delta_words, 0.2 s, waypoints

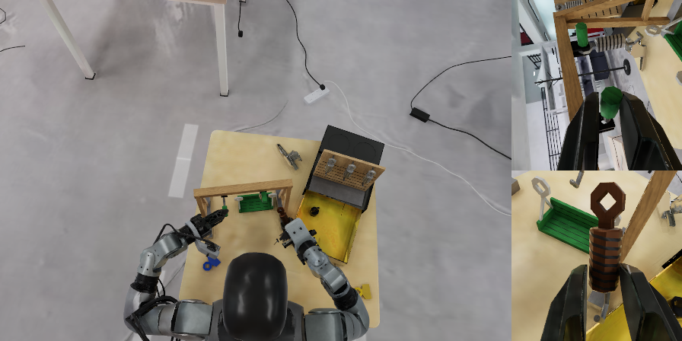R 115 949 261, -41 49 77, 84 -12 52, 21. L -68 866 265, 79 22 58, -26 97 -1, 14. Camera 1073, 2 91 42, 100 -2 0

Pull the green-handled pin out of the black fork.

R right 19 down 5 away 2 tipnear 1 cw 1 tipright 2 close 21 L right 0 tipaway 0 close 14
